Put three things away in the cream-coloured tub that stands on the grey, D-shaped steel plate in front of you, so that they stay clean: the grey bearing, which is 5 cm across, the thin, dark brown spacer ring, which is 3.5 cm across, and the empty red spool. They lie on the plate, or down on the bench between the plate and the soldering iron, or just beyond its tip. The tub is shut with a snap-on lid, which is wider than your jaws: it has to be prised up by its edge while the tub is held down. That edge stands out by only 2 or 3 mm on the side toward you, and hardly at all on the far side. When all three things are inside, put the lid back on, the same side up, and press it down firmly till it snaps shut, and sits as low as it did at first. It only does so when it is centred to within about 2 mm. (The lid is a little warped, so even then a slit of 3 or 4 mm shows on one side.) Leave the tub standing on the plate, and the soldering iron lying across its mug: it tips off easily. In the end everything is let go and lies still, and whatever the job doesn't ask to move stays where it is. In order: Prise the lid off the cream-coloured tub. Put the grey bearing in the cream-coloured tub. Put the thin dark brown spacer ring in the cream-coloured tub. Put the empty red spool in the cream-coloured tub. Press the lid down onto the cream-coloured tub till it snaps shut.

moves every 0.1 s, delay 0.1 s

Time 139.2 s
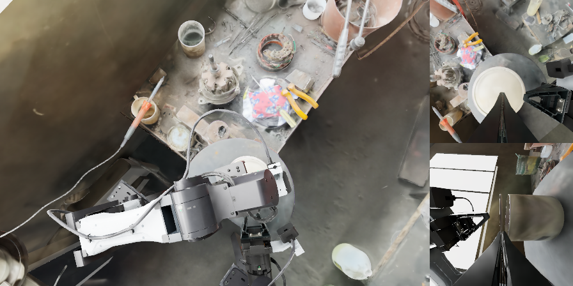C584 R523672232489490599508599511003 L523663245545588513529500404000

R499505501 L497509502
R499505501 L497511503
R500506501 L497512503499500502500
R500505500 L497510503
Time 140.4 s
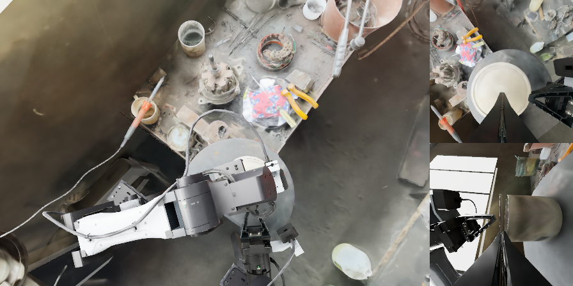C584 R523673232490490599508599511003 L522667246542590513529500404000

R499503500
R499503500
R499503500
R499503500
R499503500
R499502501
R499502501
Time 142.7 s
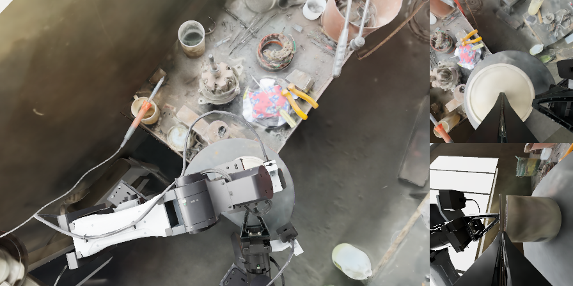C584 R523673232490489599508599512003 L523670247546588514529500404000

R499505500498499500514 L494543502496499518500
R501501495499500501514 L493548502496499520500
R504497489 L494550502495499521500
R505496485502501501506 L492555502495499523500
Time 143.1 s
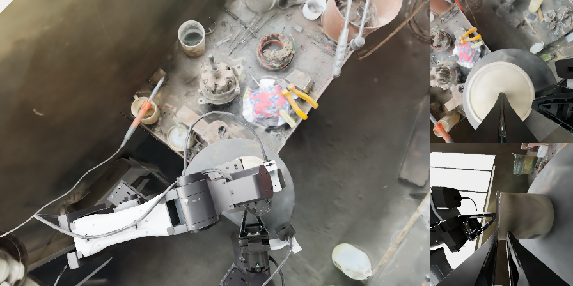C584 R522678232488494599508599507019 L523672247544589513529500404000

R507489484505502501500 L491558502495499525500
R509474482509504502506 L490556502495499524500
R511474482509505502500 L490555502495499524500
R511476483509505502506 L490555502495499524500
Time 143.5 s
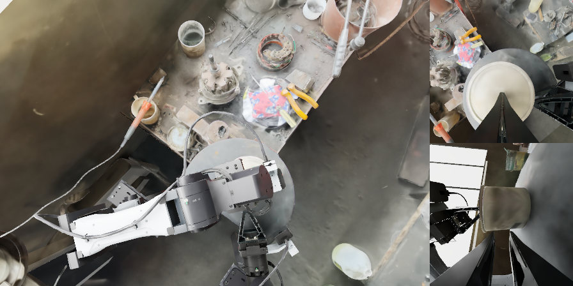C584 R521683228485500599509600501027 L523672247544589513529500404000

R511477483509505502505 L490555502495499524500
R511477488509505502500 L490554502495499524500
R510477493508505502500 L490555502495499524500
R510478496507505502500 L490554502495499524500
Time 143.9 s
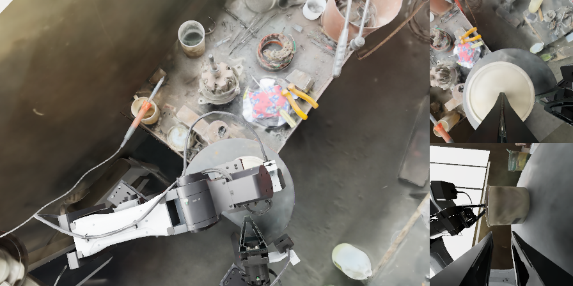C584 R521682223484497599509600504032 L523672247544589513529500404000

R510477496507506502500 L490554502495499524500
R510476496508506502500 L492543501496499519500
R510476496508506502500 L495531501497499514500
R509478497507505502500 L497520501498500510500
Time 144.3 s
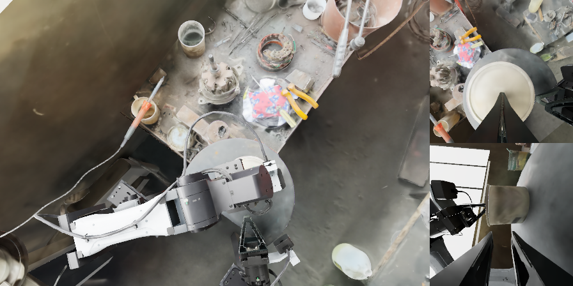C584 R522682223484497599509600505032 L523672247544589513529500404000

R508481498506504502500 L499513500498500507500
R506483499505503502500 L502504500499500504500
R504486499504502501500 L503493500500500501500
R502490499 L503483500501500500514
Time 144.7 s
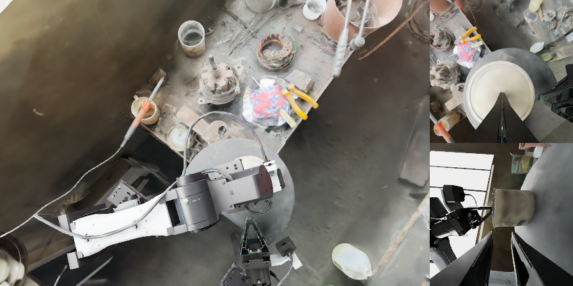C584 R523679222487493599508599508032 L522672247543589513529500404000

R501495500 L506476500501500499511
R501497500 L506477499501500498507
L507482499501500499528
L506487499501500500528
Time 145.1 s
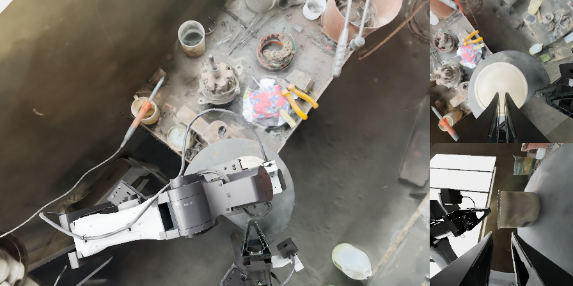C584 R523677222488491599508599510032 L521664246545588513529500404019

L506490500501500499513
L505492499
L505493499
L505493499501500500500
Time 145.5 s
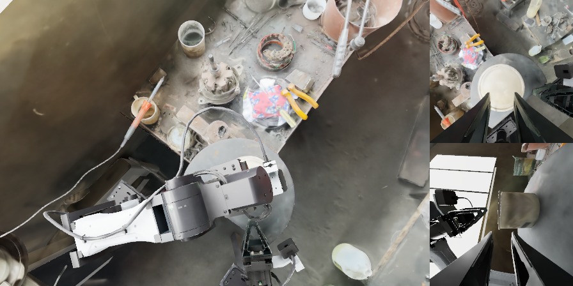C584 R524677222489491599508599510032 L521660246547587514529500404039

L506494499
L505495498
L506498498
L506501499
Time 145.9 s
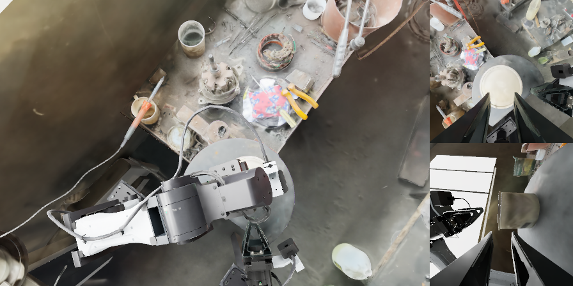C584 R524677222489491599508599510032 L521657246548587514528500404039

L506503499
L506503499
L506502499
L505502499
L504503500
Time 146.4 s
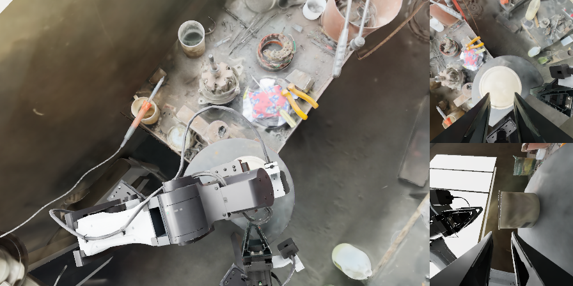C584 R524677222489491599508599510032 L522657246548587514528500404039

L502501500
hold
hold
hold
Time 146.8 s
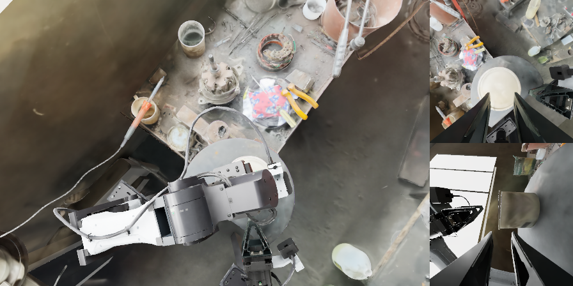C584 R524677222488491599508599510032 L523658245547587514528500404039

hold
hold
hold
hold
